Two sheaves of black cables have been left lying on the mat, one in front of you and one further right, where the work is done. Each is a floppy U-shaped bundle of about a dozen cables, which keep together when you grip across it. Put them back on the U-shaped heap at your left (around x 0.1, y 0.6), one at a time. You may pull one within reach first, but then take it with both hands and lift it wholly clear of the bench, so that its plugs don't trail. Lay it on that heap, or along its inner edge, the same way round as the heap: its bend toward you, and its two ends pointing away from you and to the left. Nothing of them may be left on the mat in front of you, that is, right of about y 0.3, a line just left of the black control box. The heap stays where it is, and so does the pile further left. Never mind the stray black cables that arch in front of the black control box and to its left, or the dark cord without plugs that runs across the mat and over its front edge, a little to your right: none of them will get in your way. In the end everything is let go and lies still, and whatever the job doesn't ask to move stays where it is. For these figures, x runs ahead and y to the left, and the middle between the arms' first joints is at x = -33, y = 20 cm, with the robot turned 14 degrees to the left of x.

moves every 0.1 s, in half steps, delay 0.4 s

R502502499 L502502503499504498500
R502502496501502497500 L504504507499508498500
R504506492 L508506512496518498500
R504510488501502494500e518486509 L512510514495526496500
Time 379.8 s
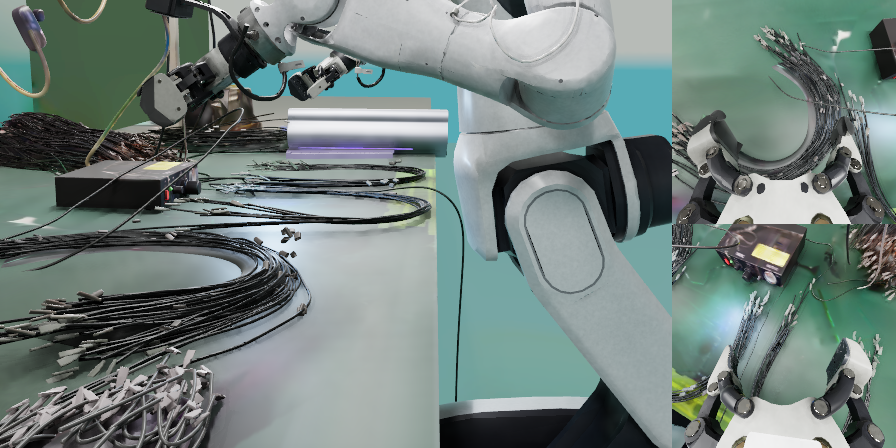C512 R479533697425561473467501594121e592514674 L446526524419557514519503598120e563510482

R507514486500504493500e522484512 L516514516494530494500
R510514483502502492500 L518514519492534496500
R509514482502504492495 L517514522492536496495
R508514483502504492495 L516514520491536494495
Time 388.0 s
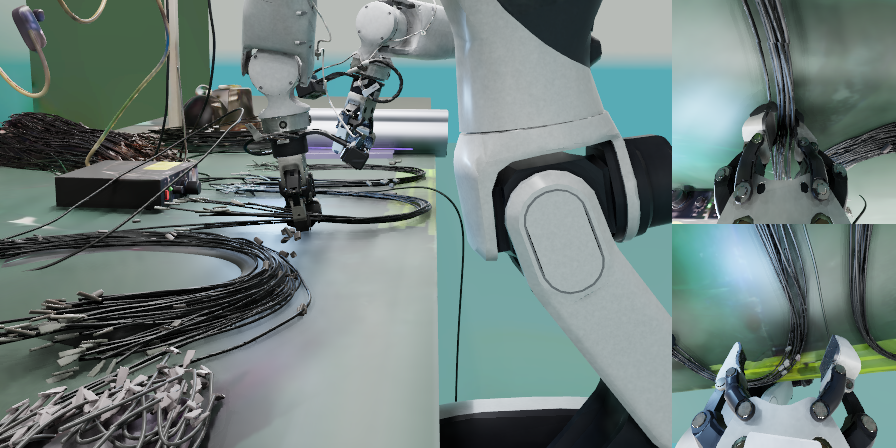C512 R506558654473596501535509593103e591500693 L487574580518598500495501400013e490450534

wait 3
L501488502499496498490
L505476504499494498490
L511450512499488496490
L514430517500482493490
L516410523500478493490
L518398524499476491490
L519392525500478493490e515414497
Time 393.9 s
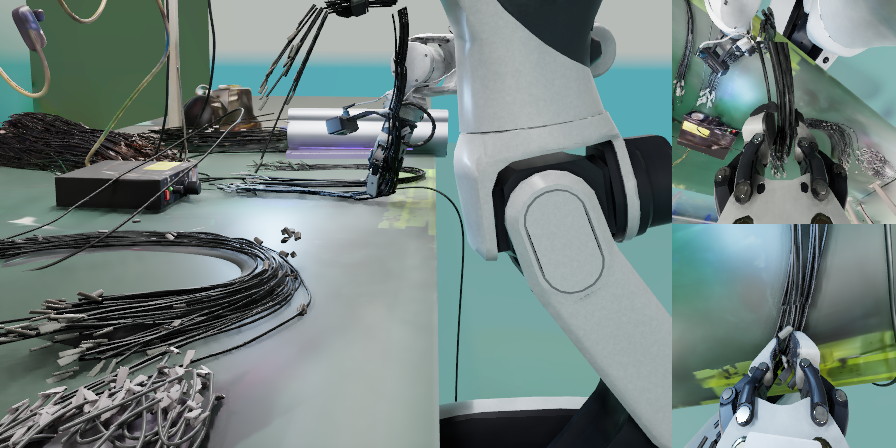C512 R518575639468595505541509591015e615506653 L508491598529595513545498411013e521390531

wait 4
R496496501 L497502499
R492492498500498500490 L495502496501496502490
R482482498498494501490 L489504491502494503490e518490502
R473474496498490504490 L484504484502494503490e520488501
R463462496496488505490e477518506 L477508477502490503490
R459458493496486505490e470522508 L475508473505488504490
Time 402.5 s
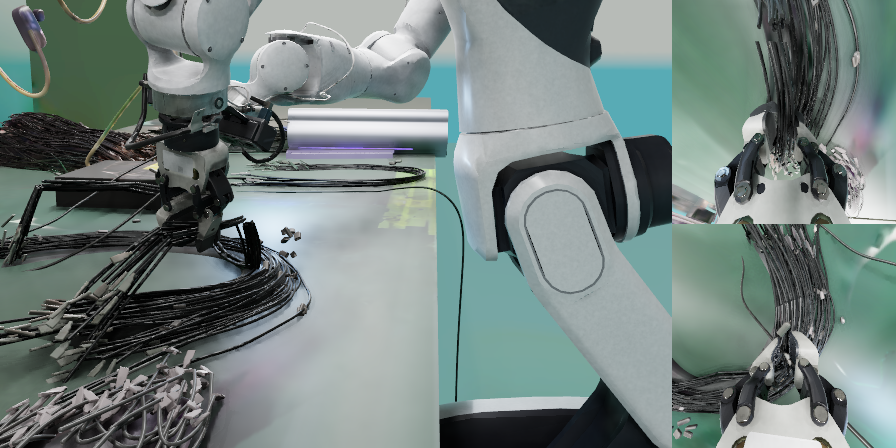C512 R437559556434572478473505596011e526513634 L462556475498596526582517446013e509432475

R507520496501502497490 L503516505
R507518496e514504481 L503516505
R505514497499502498490e515504483 L503514505
R506516498 L502512506499502498490
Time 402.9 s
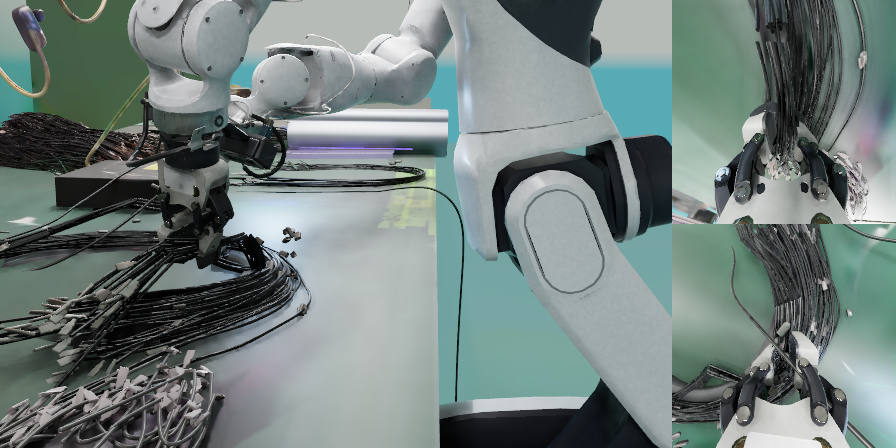C512 R437566556434573481477505597011e529515630 L462561476499597525582515444013e507436476

R506514498501502497531 L501512504497502499526
R505512497501502497531 L501512504499502498526
R502508496500502500524 L503510505500502500519
R502506499500502500506 L504508502500502500505e504506495
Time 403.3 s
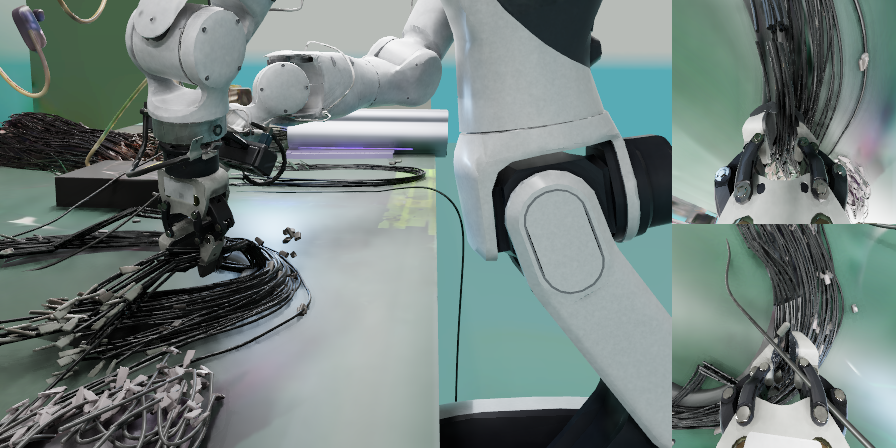C512 R438569556434573482479505598011e531515628 L462563476500597524581514444013e505438477

R503504501 L504504502
L503504501
L503504501
L504504499
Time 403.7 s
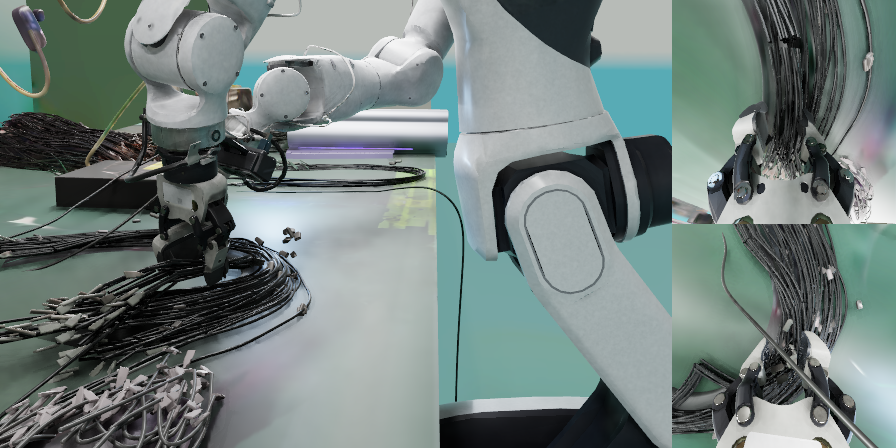C512 R438571555435574483480505598040e531515626 L462565476500597524581514443036e505439478

hold
R500490500 L501492502
R501480502 L501480502
R497460507499500503505 L497462502501498502506
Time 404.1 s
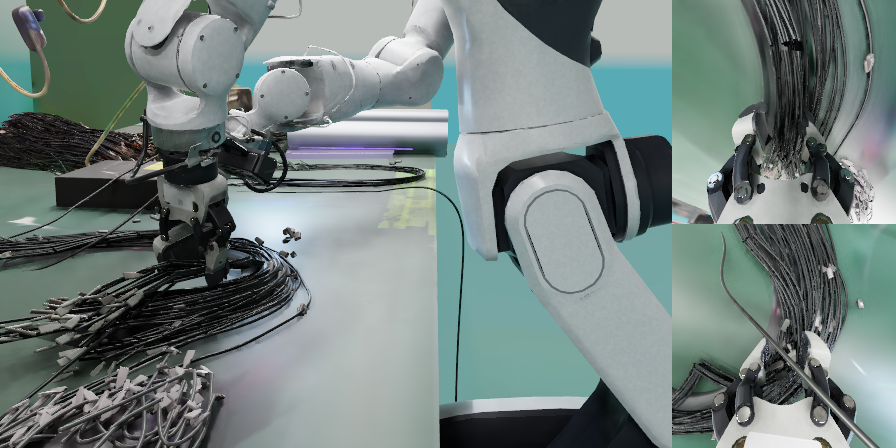C512 R438571555435574483480505598041e531515626 L462565476500597524581514443037e505439477

R494446513499498506505 L493448504504496502506
R494432523498498508507 L489434509507496503509
R495426532497500509505e511512531 L487426513507496503506
R496428541497500509506e518516534 L488428522508496504508
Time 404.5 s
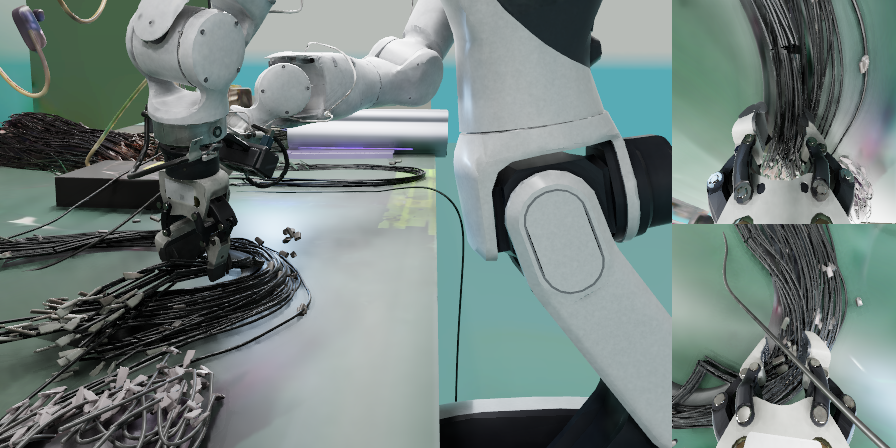C512 R439569556436575483481506598042e531515628 L463563477501597524581513443038e506437477

R505436547494500506500 L488432529508496504505
R507452558 L493448536506496501505
R508464562498502504500 L493460541506498501500e518476495
R512482564498502501500e533516535 L498476547e511486498
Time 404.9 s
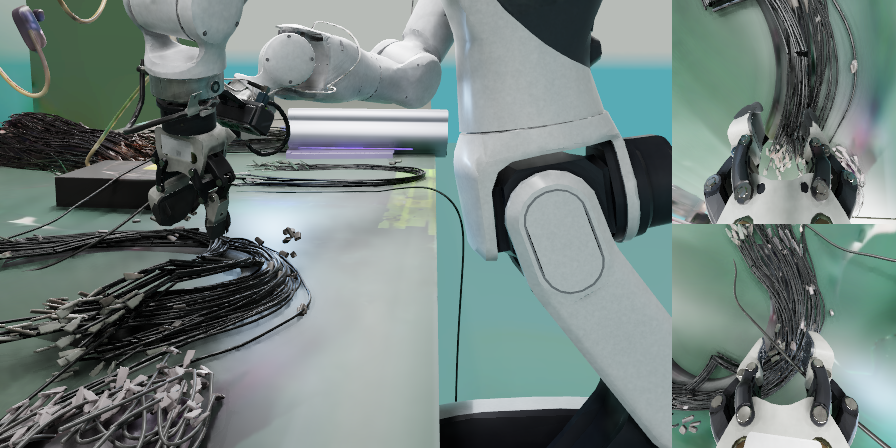C512 R439555561432571481480506598050e531517634 L461551479499596528582517446048e510429475

R514494568499502498500e538518532 L498486552502502499500
R518502570499504496500 L502492554
R516502571499504496500 L500494553501502497500
R517500568 L501496552
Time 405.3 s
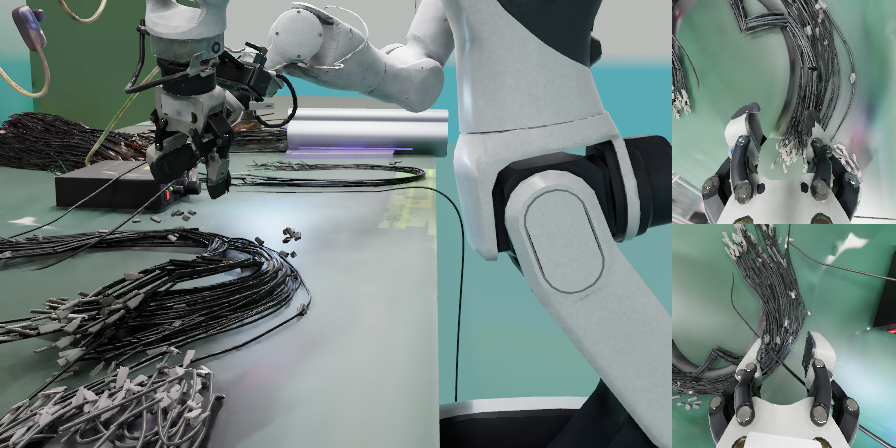C512 R440546572431569480480508598052e535519644 L461541486498595532583519448053e514423474

R518502570501502497500 L501498552501504497500
R518502570499502496500e534504537 L506498552
R517500568499502496500e535504534 L504498553501504497500
R518502570 L505498554
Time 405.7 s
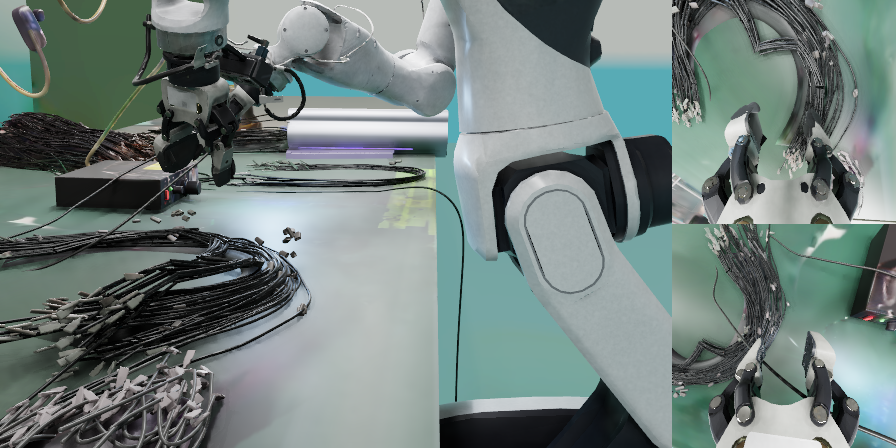C512 R444546585432571481482510598052e541521651 L461540496499595532583519448053e513421476

R518502570499502496500 L504498553499504496500
R516502571 L506498552
R513500570501504497500 L504498553e491506508
R516502571501504497500 L506500552501502497500e490508507
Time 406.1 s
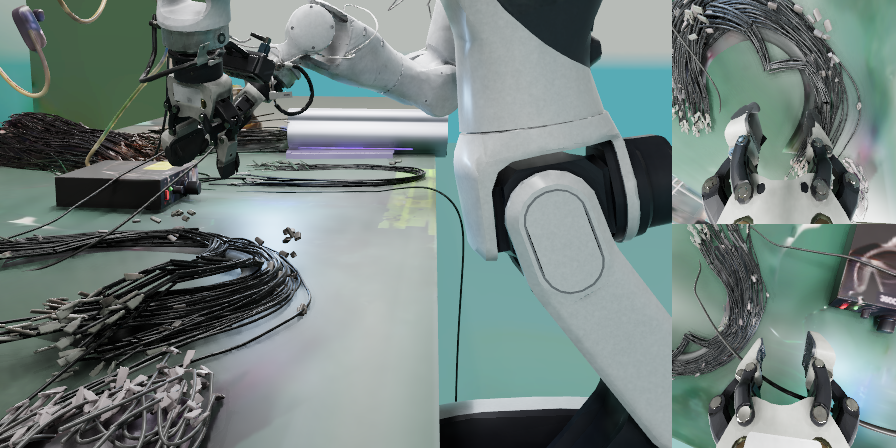C512 R447546597434572481484511598052e547522659 L461540505501595532582517446053e511420479

R518502570499502496500 L505498554502504496500
R516502571499502496500 L504498553
R516500571501504497500 L504498553499502496500
R518500570501504497500 L506500552
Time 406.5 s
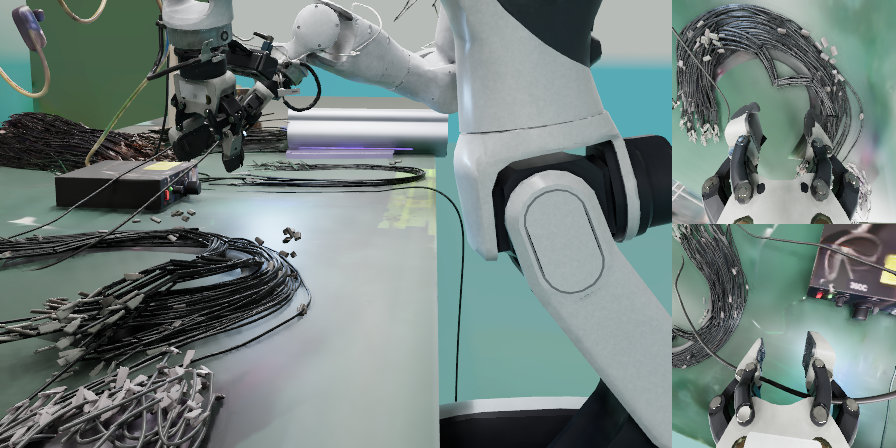C512 R451547613436574482486512598052e554520668 L462539517504595532582515445053e508420483

R518502570 L503500551501504497500
R516502571501502497500 L505498550
R519502572501504494500 L505498550501504497500
R523502567503504493500 L505500543
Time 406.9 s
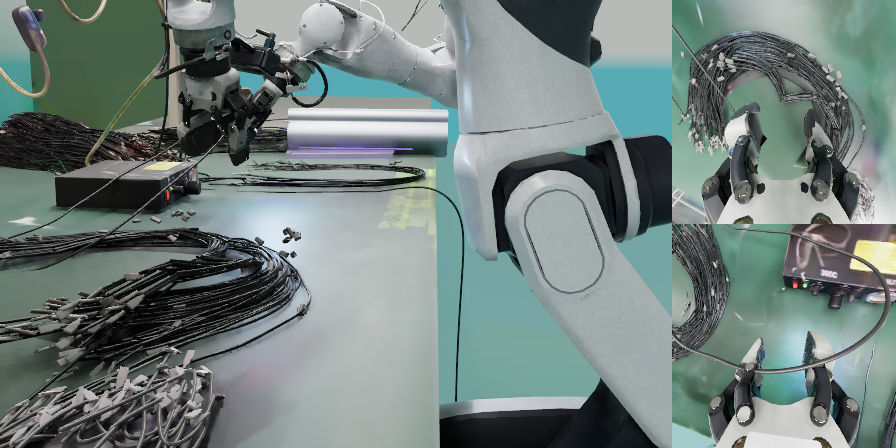C512 R454547625437576482488513598052e559518675 L462539526506595532581514444053e506420486

R528506563503502493500 L503500537499502498500e489510509
R535508559502502492508 L502500528e492510506
R538510556503504491508 L501498526501500497500
R543512550504504488510 L502500513
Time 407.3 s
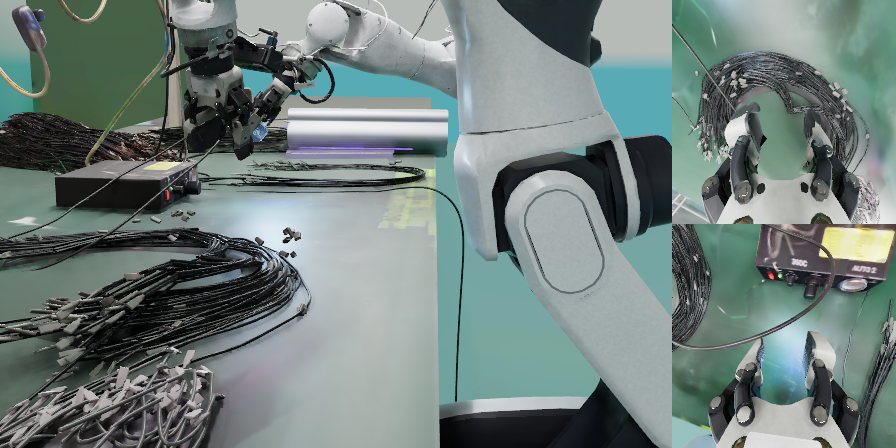C512 R458547638439578483490514599052e566515682 L463539536508594532580513442053e503420491

R549514549506504487506 L498500508
R551514548506502487509
R553516544504502485507
R554516545506504484510e528462532
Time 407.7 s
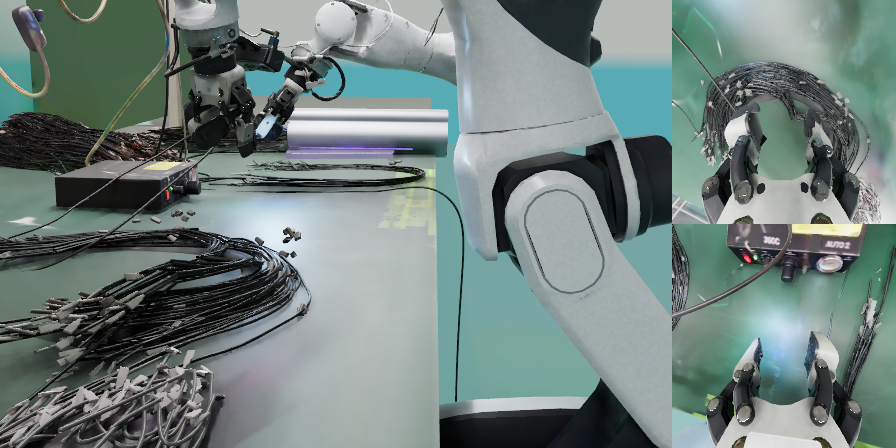C512 R464549650444581485493513599059e573511687 L463539542510594531580511441053e501421493

R554516545506504484507e528456534
R553516546507502486510
R554516545506502484507
R555516543504504485510
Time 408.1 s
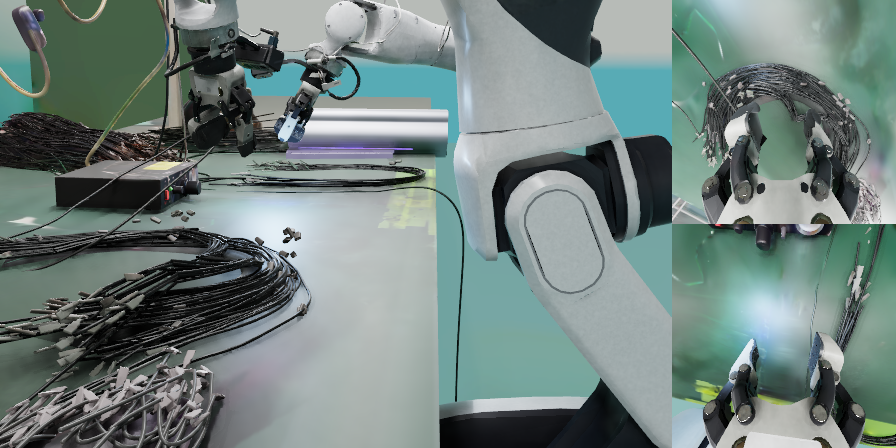C512 R476552661453588489497511599071e580505692 L463539543510594531580511441053e501421494

R554516545504504485507e527458523
R556516544504502485509e524452525
R549514544507502486506
R533512528505502489500
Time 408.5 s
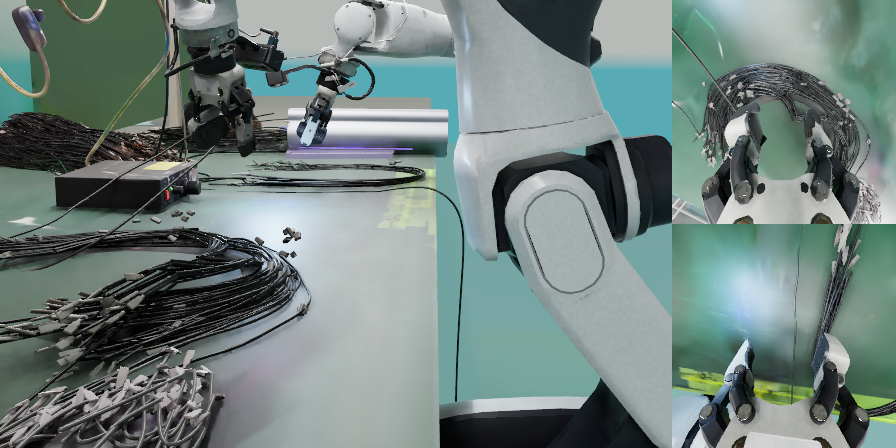C512 R487555670463593494501507600083e586498697 L463539543510594531580511441053e501421494

R526510521503502493506
R527508523503502493505e509470513
R526508521502502492500e505466518
R517506518503500493500
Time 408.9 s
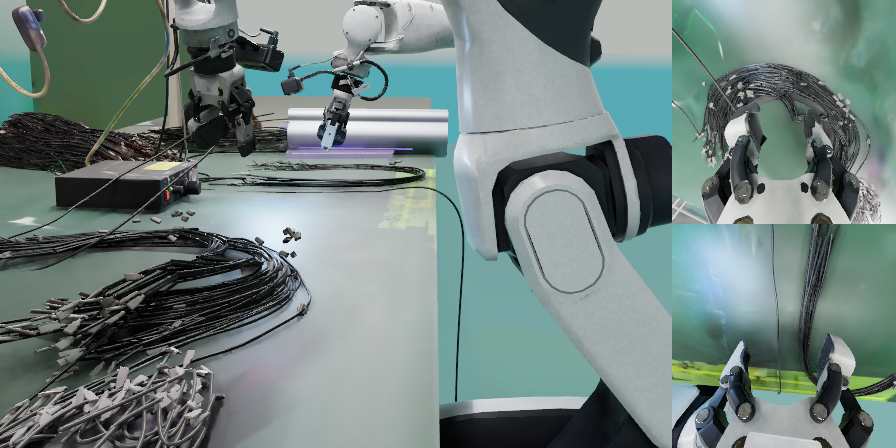C512 R497558677472596497504504600093e591491700 L463539543510594531580511441053e501421494

R512504514
R512504511502500496500
R514504510e501478512
R509502511e499474513
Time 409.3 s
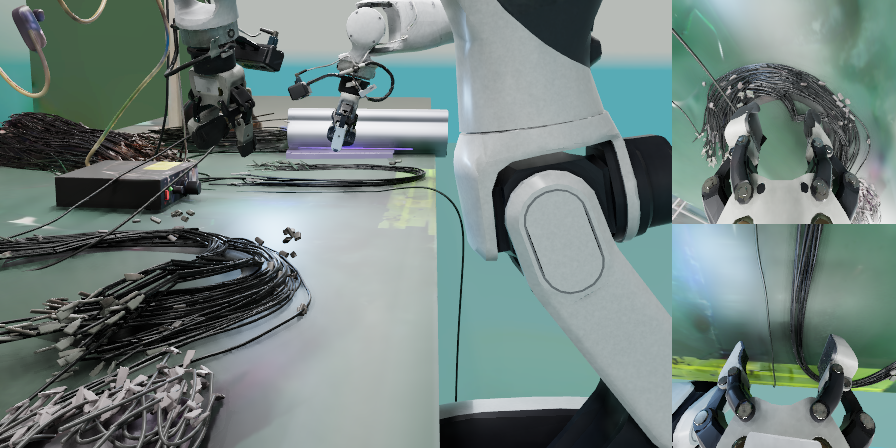C512 R502559681477597499505503600097e592487702 L463539543510594531580511441053e501421494

R509504511502500496500
R510504508502500496505
R510502508501500497505
R507502507
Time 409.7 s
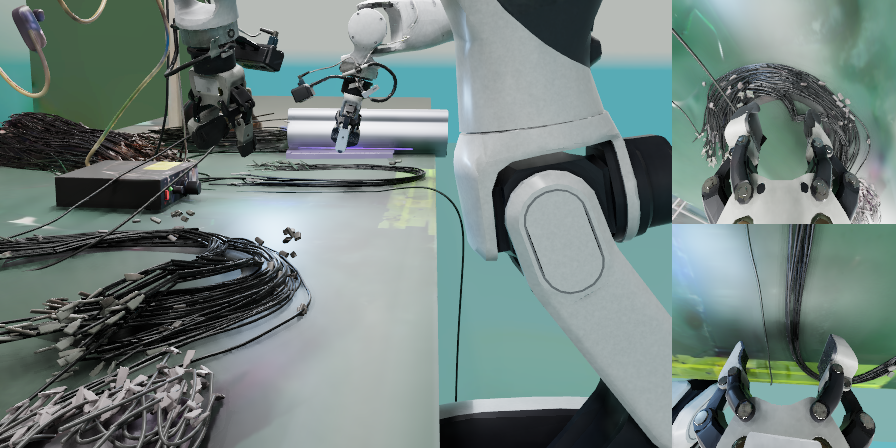C512 R504560683479598499506502600097e593484703 L463539543510594531580511441053e501421494

R502502503e497488507
Re496488508
hold
hold
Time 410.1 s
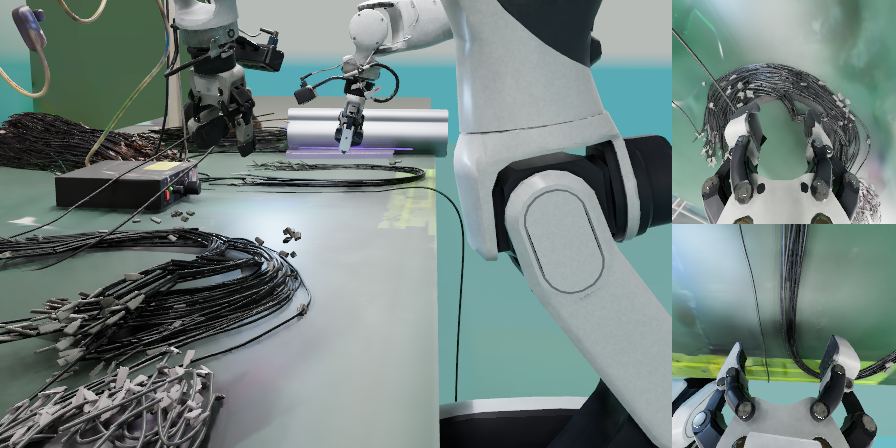C512 R506560685481598500506501600102e593482704 L463539543510594531580511441053e501421494

hold
hold
R497506502
R497512502
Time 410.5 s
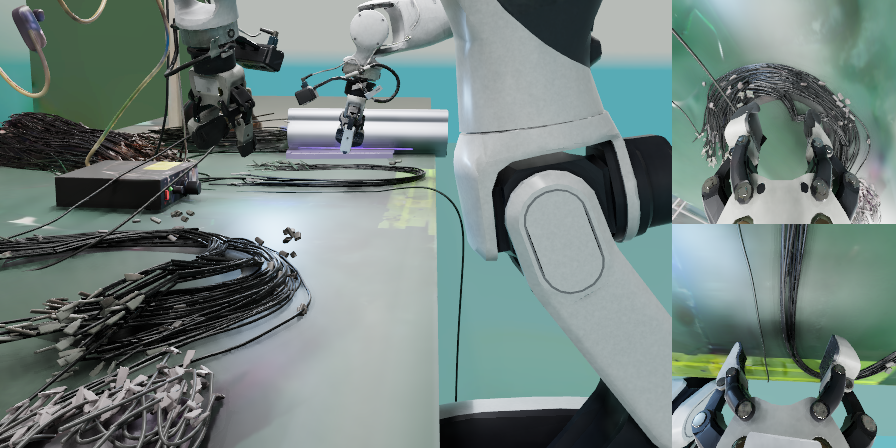C512 R506561685481598500506501600102e593481704 L463539543510594531580511441053e501421494

R495524503501500497500
R491534504
R487542506501500497500
R491540504
R492530503501500497500
R493524500e477502506
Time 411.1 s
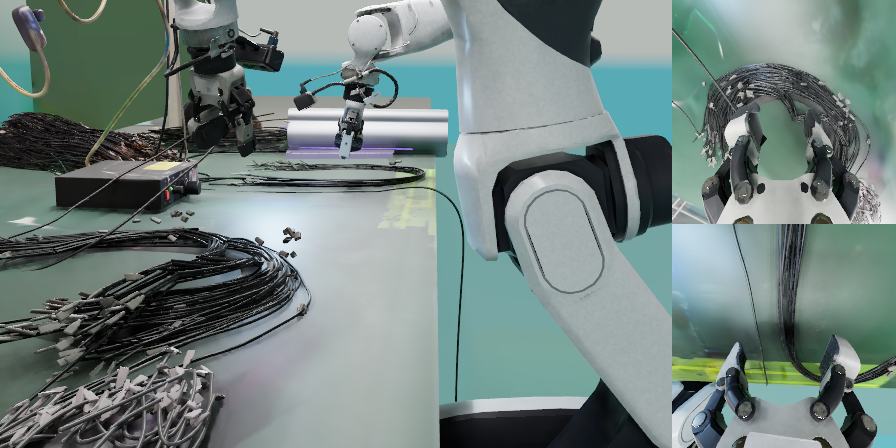C512 R506563685481598500506501600102e592481705 L463539543510594531580511441053e501421494

R491522501
R497520502
R497516502
R497508499
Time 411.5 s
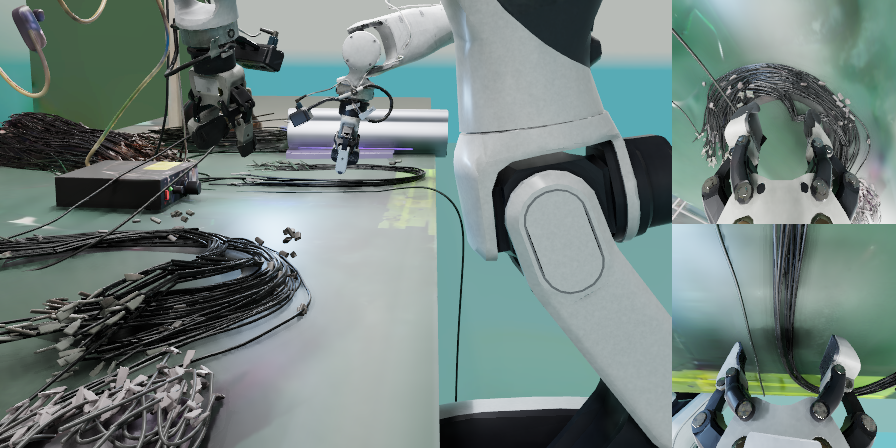C512 R504572686483599501506500600102e586482706 L463539543510594531580511441053e501421494

R497506499
R497510499
R499512498
R499508498
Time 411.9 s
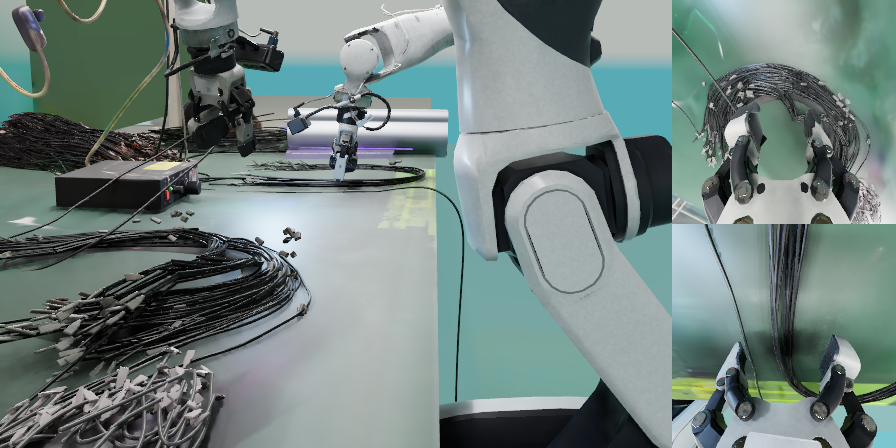C512 R503575687484599501506500600102e584483707 L463539543510594531580511441053e501421494

R499506498
R499506498
R499504498499500498460
R499502498499500498460
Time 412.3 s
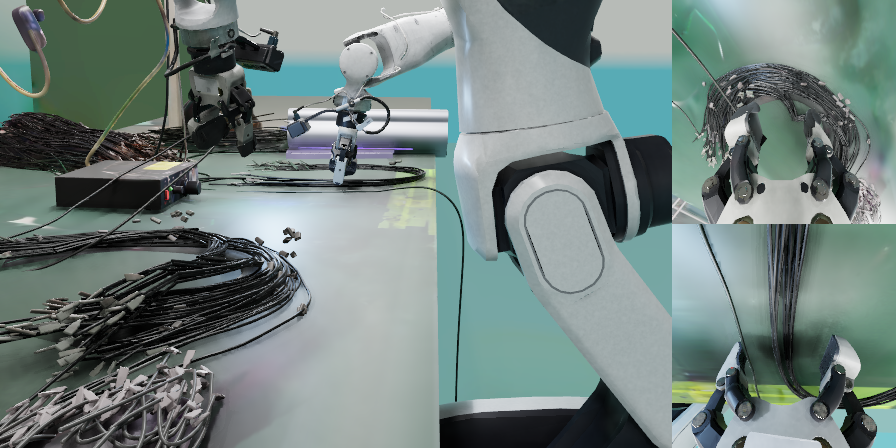C512 R503577687484599501506500600102e584484706 L463539543510594531580511441053e501421494

R499500498500500500460
R499500498500500500460
R499500498500500500460
R500500500500500500460
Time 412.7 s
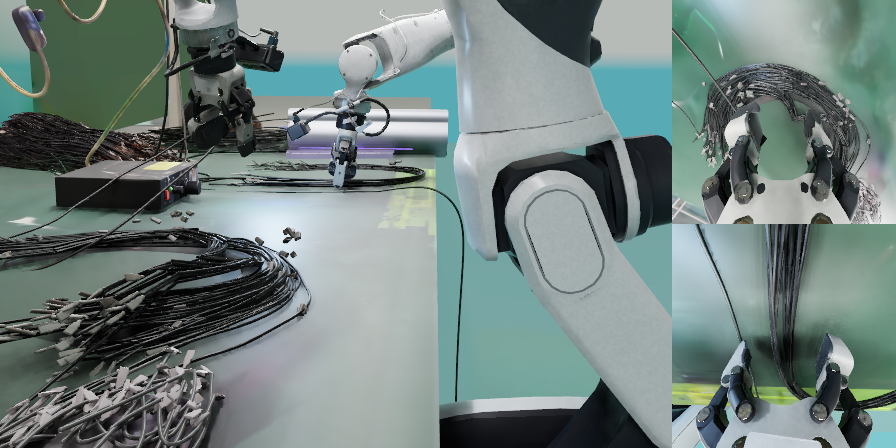C512 R503578687484599501506500600080e583484706 L463539543510594531580511441053e501421494

R500500500500500500473
R500500500500500500483
R500500500500500500484
R500500500500500500484
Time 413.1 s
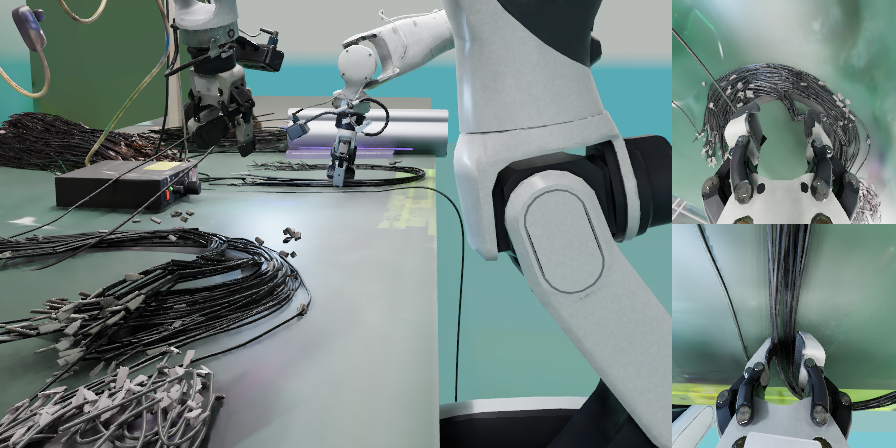C512 R503578687484599501506500600023e583484706 L463539543510594531580511441053e501421494

R500500500500500500484
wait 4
R500496493500496500490
R498490487498494501490
R495480472495488503490
R494472463493486504490
R494464451493480504490
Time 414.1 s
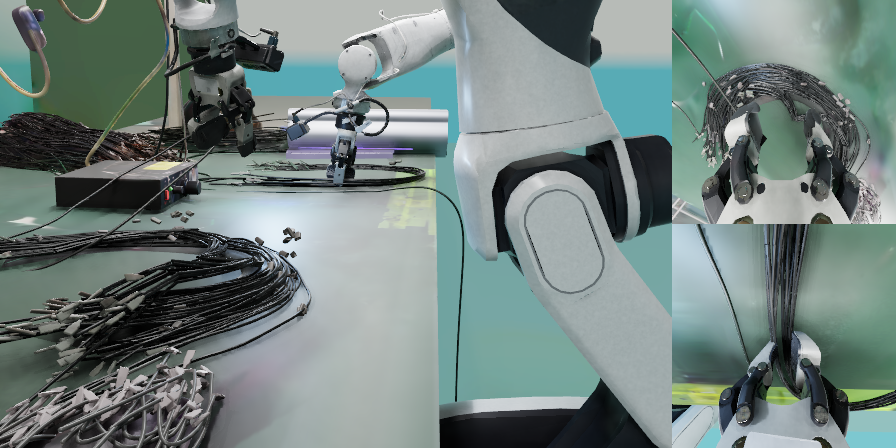C512 R503578687484599501506500600017e583484706 L463539543510594531580511441053e501421494

R493460442492478506490
R492462438492476506490 L502500503
R492468438493474507490 L503502508
R493476435492472510490 L507502517500502500500
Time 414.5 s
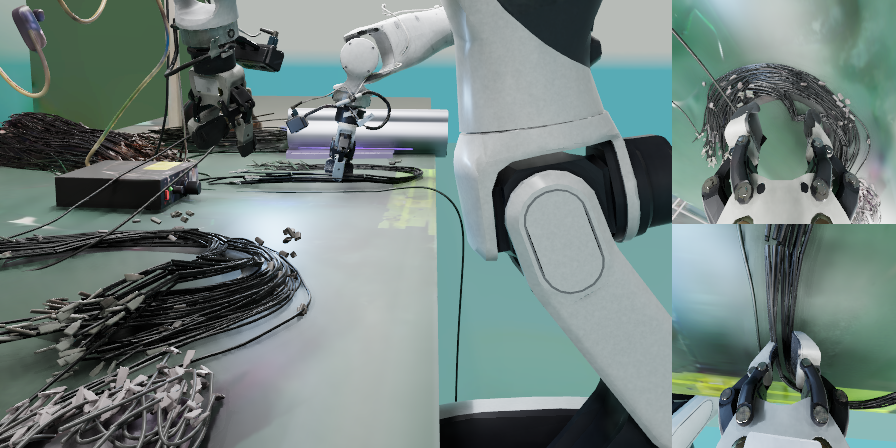C512 R502574681482598496497503600017e583483707 L463539543510594531580511441053e501421494

R493482432493472512490 L508504523500504500500
R495490428494470513490 L510506532498504501500
R493496425494468516490e496516493 L513508537497504499500
R496498426493470514490e494522492 L515508540
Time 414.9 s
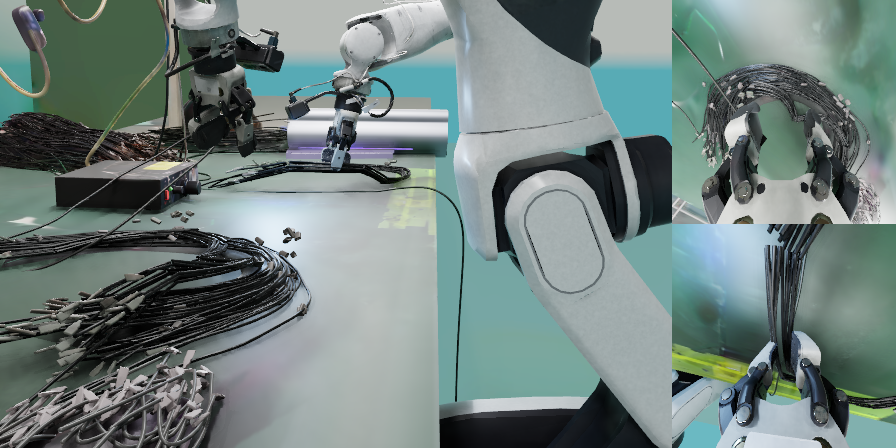C512 R501567670480597489483508598017e583481708 L463539543510594531580511441053e500421494

R495496424493470514490 L513508537497504499500
R495498424494470513490 L512508535
R496500426494472513490 L515508536500504500500
R498506429497474509490 L512506528500504500500
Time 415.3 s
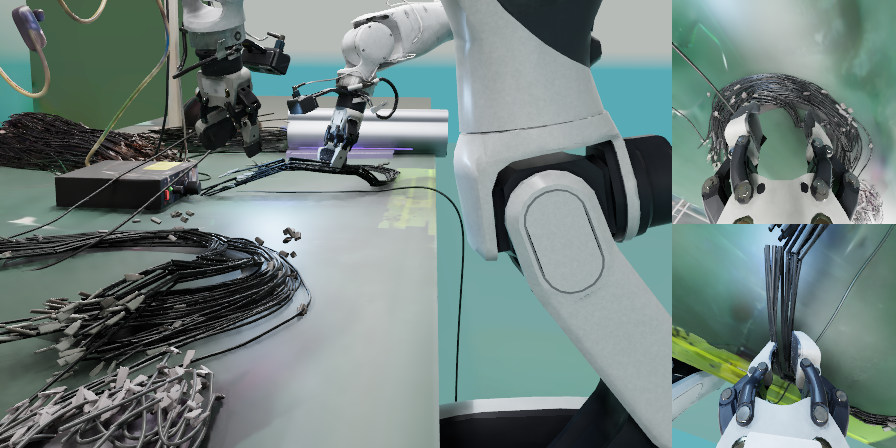C512 R500566655473594479459509591017e581483707 L465540550511595529579510439053e498422499

R500512432502478506490 L508504523
R501522434506482501490 L504502514
R505530436508486497490 L502502506
R504530445508490497490
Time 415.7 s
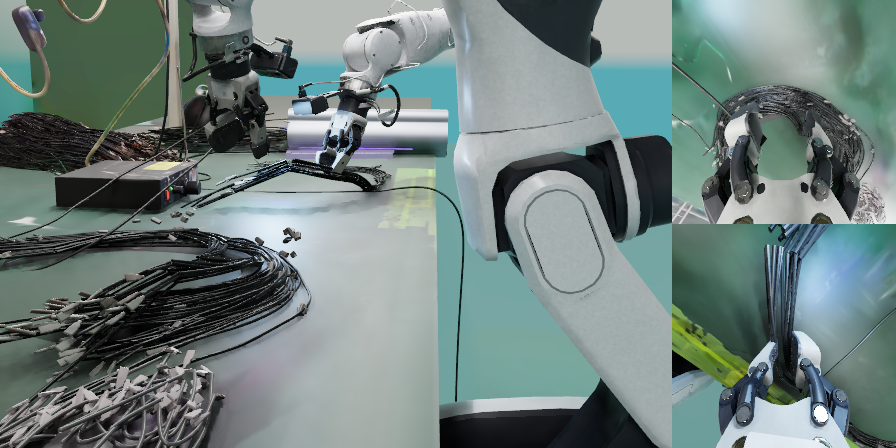C512 R499566641471591470440507580017e579488705 L467541557511595528578509438053e497422503

R503526450508492497490
R503518464506494498508
R502510474503496501500
R501500490502498499519 L502500503498502501500
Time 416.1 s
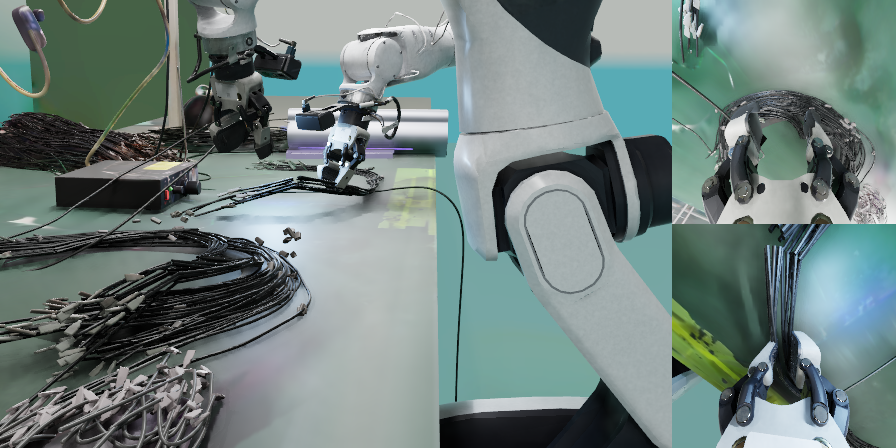C512 R501572629474593472431503572017e576499698 L468542559512595528577509437053e496423505

R499492496499500498518 L503502505
R497474509497506499526 L510504515500504500500e497508502
R497460521497510499516 L513506523500506500500
R497450536498514497515 L525510537501508497500
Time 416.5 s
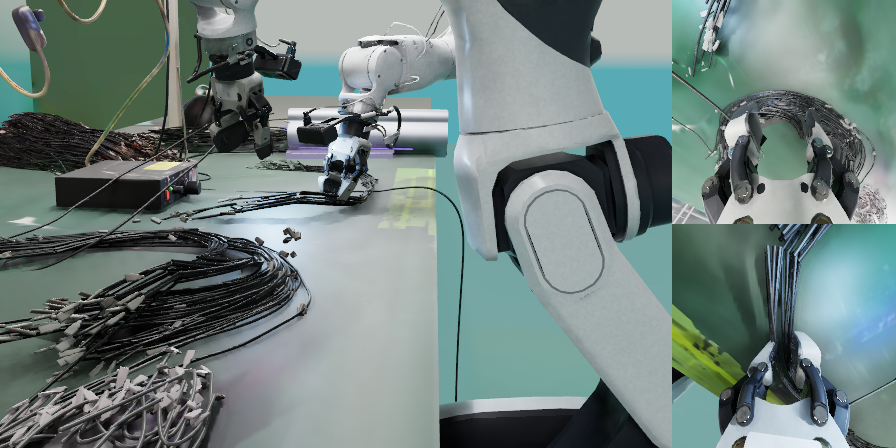C512 R502575623477594475428500570020e573505693 L468542559512595527577509437053e496423505

R498446544497518495508 L528514546499508498500
R496466534499512498500 L520510533
R499476542500514500506 L520510537499504498507
R502474554499522498505 L526514550499504498507
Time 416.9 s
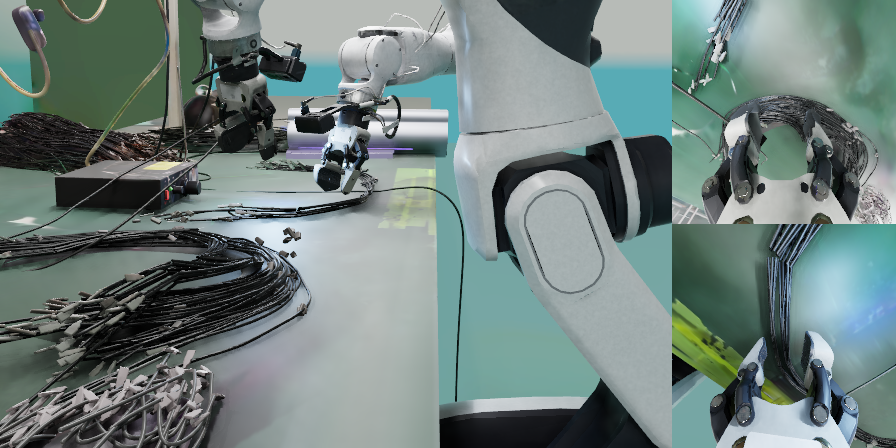C512 R501570626477594475432503573049e574503695 L470543563512595527575509435053e495424507

R499478570500528500509 L531516564499506498511e488526532
R499488570502528499507e523442530 L530516562499504498507e488530532
R503494573502528496511e522448526 L532516565501502497510
R502494571501526497507 L531518564501502497507
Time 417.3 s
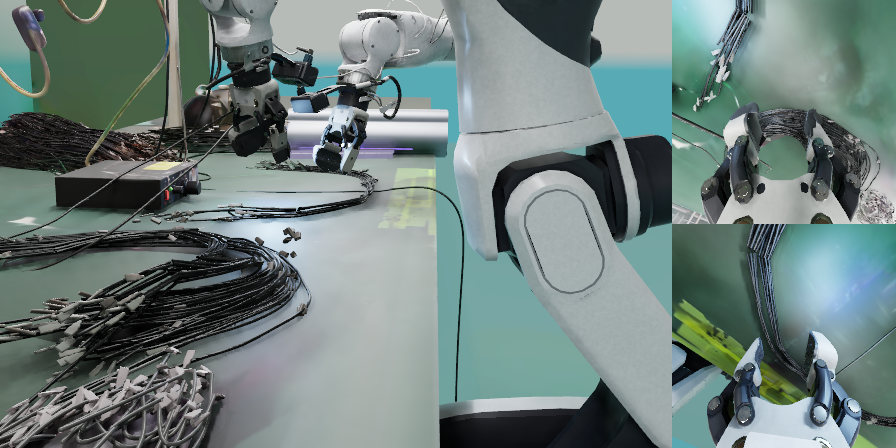C512 R501562634475594476442505581058e576496700 L475545571514595526573508432057e493426513

R501494574502528499510 L530518562501502497511
R501496574502528499507 L527516562499502498508
R502496571501528497510 L528516563499502498511
R502496571501530497507 L528516563499502498507e497536538
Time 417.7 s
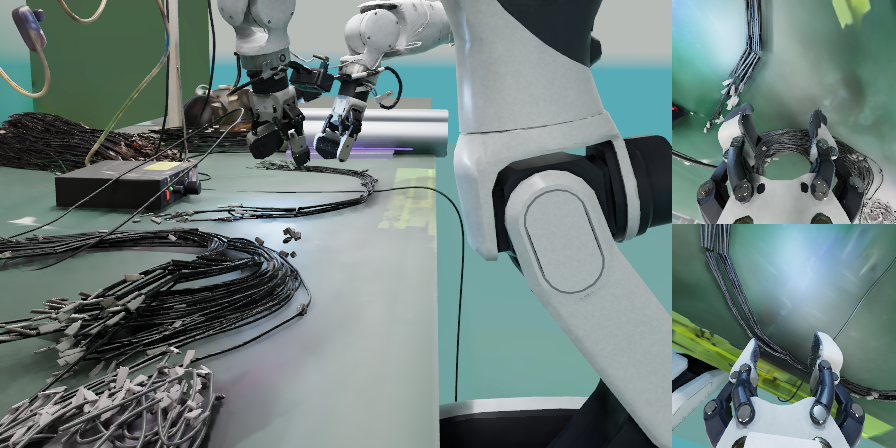C512 R500559648472594481459506591070e581486706 L481548584516595525572506431069e491431521

R500494572501530497510 L530518562499502498510e498540537
R502494571499530498507 L532516565499502496507
R500494568500526500510 L527516559499502496511
R501496555502522499507 L521514549501502497508
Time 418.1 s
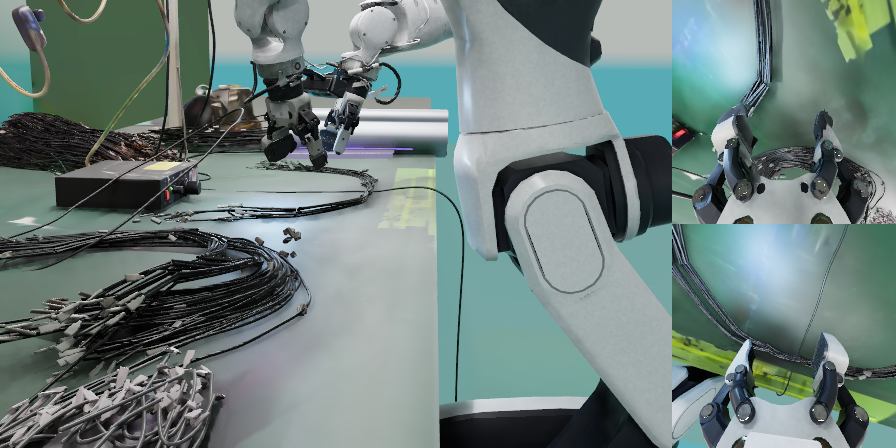C512 R499558662469594488478505597081e588483705 L486552597518595524571505430081e491436530

R500496543501518497505 L517512537500502500505
R501498523499510498500 L512506521e499526503
R500498522500510500505 L508504519500500500505e499528498
R500498522500510500505 L508504519501500497505
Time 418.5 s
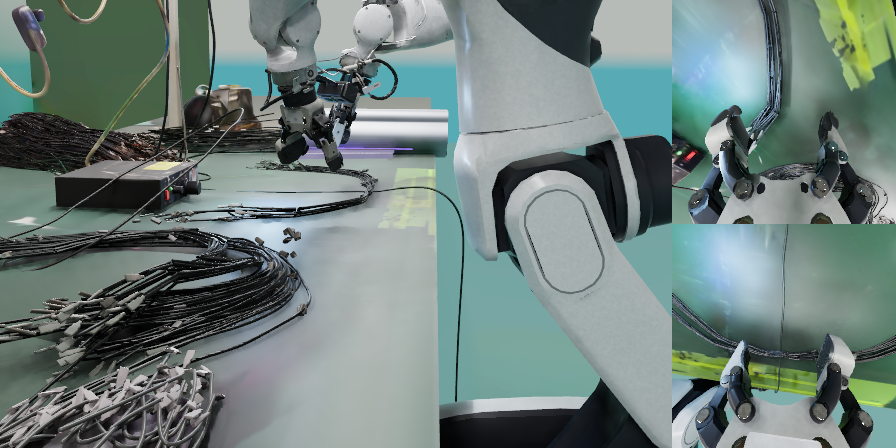C512 R499556676468595494497505600093e594484702 L492555609520595524571503429093e491442538

R500498522500510500500 L508504519
R501498519500508500500 L508504516
R502500513 L506504513
R502500511499504498500 L506504508e499520496
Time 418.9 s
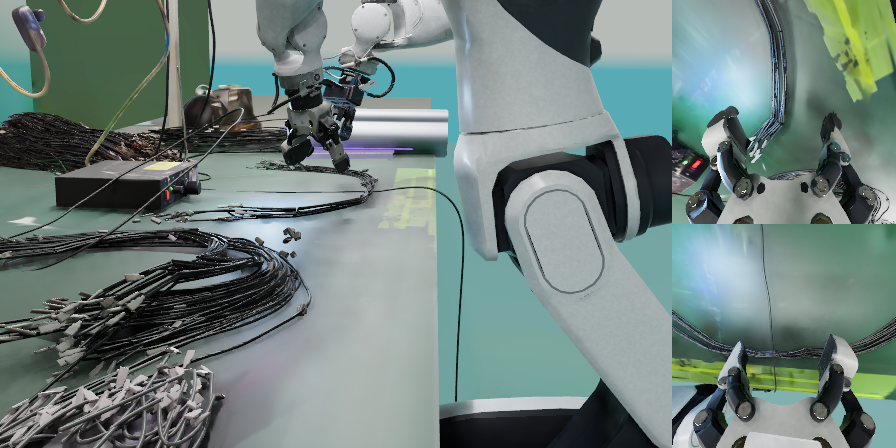C512 R499556681469595497505505600098e595485701 L494556613520595524570503429097e491447540

R501500509499504498500 L504502507e498524494
R501500512500506500500 L504502509
R499498513500506500500 L502502511
R498498508 L503502508
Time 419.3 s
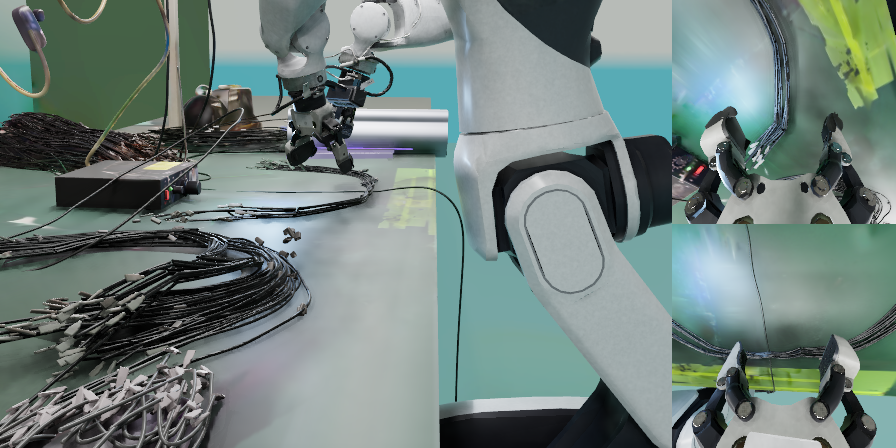C512 R499555685468595499510505599101e596485701 L496557617521595524570503428100e492449543

R498498504 L502502503
Le499510496
Le499510496
hold
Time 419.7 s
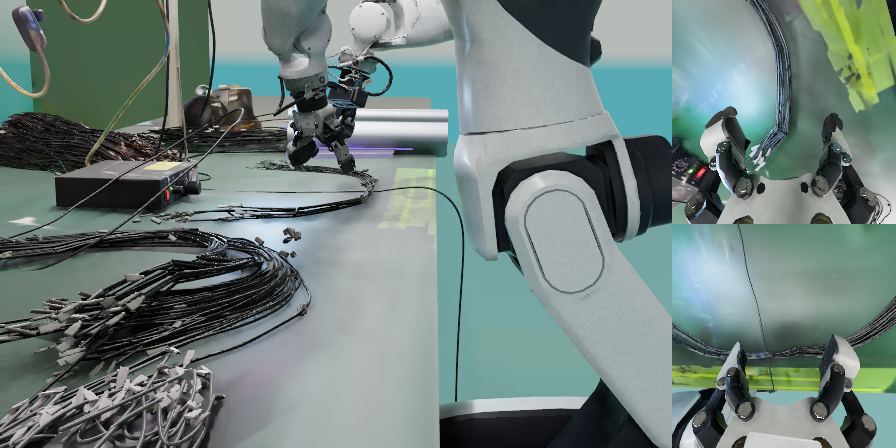C512 R499555687469595500514505599101e596486701 L496557619521595524570503429100e492452543

hold
hold
hold
hold
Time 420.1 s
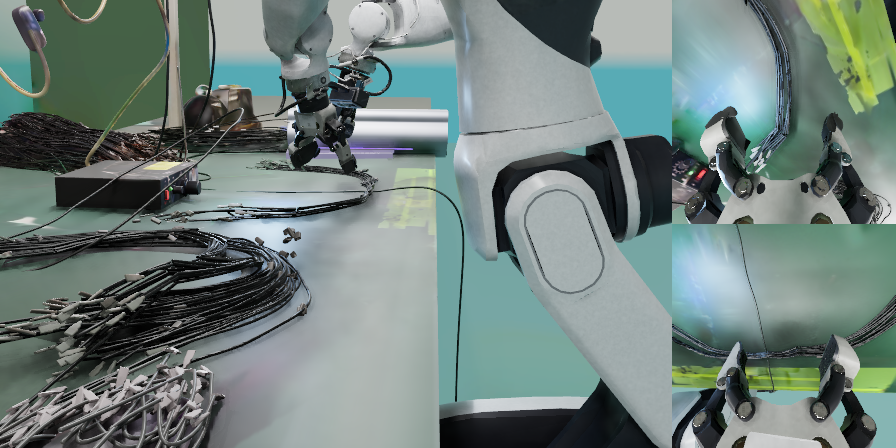C512 R499555687469595500514505599101e596486701 L497558620521595524570502429100e492453542

hold
R502502499498506501500 L501504502497500499500
R503502498499510503500 L504510502
R503502493499516503500 L510522508495502503500
R505504489498524504500 L512534507493502507500
R504504488497530507500 L515542512491502508500e513546523
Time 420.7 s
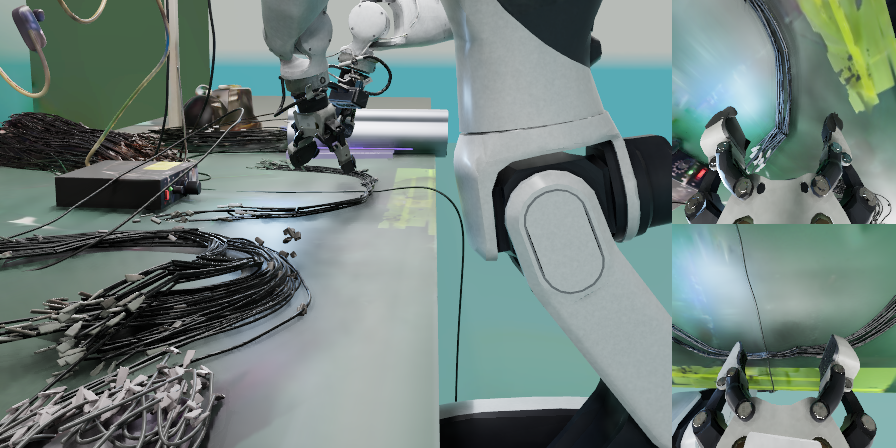C512 R499555688469595500515505599101e596486700 L496558619521595523570502429100e492453543

R504504488497530507500 L515544512490502507500e515554519
R502504489499518506500 L519530514
R502502492499512503500 L514524510498502501500
R503502493499514503500 L506524506497500502500
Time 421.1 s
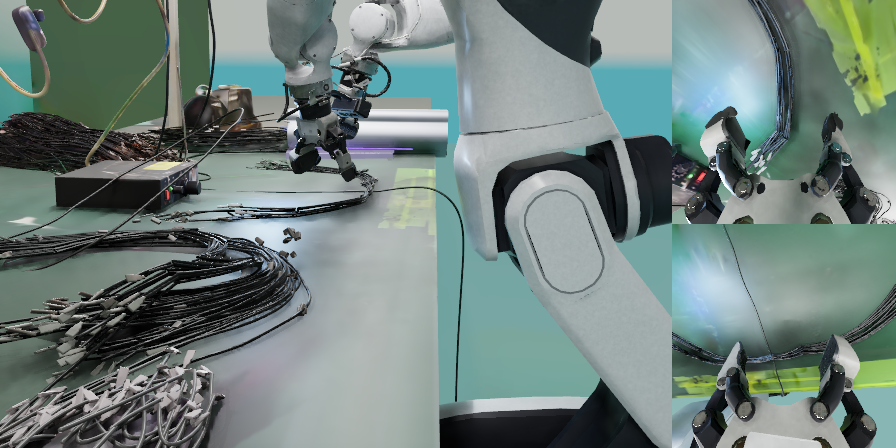C512 R499556687467594504530506595101e598488698 L497562620517597519569502428100e494456546

R500500493499512503500 L508524504497500502500
R500502493499508503500 L508518504e509534499
R499500496e505520482 L507514503498502501500e506536494
R501500497500504500500e505522479 L511512505
